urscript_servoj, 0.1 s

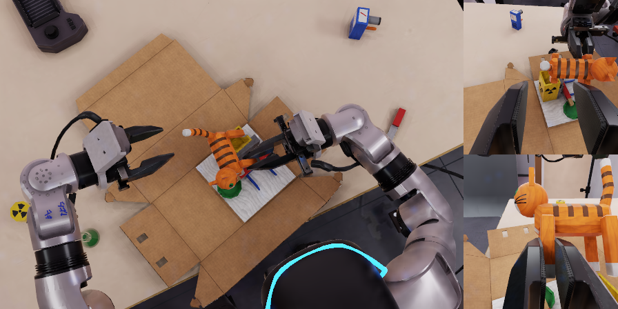R joints -29 -37 12 2 40 7 71, 259 -29 131, 2 100 1, 100 -2 -3, 11. L joints -74 61 -44 30 -55 11 -81, 325 89 199, 1 -94 -34, -100 -2 2, 38. Camera 123 67 918, 20 -9 -98, -41 -91 0
servoj([-0.5068, -0.6417, 0.2143, 0.0431, 0.7063, 0.1287, 1.2339]) # right
rq_move(222) # right
servoj([-1.2963, 1.0662, -0.7664, 0.5205, -0.9674, 0.1975, -1.4095]) # left
rq_move(136) # left

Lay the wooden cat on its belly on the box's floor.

servoj([-0.5207, -0.6336, 0.2216, 0.0495, 0.6953, 0.1095, 1.2453]) # right
rq_move(255) # right
servoj([-1.2891, 1.0702, -0.7639, 0.5100, -0.9724, 0.1996, -1.3949]) # left
rq_move(138) # left
